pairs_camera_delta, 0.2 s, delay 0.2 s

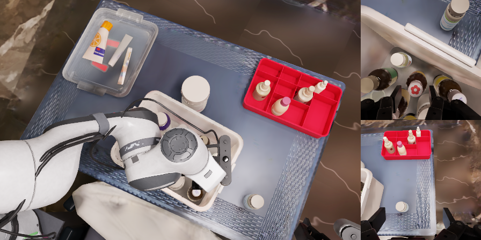R 307 235 681, 18 -20 96, 91 41 -9, 88. L 62 139 945, 19 27 94, -3 96 -27, 47. Camera 1113, 0 -26 -97

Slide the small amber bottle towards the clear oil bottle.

L: position x=+0 y=+9 z=+35 rotation rx=+0.5 ry=+0.3 rz=-1.4 grip=+1
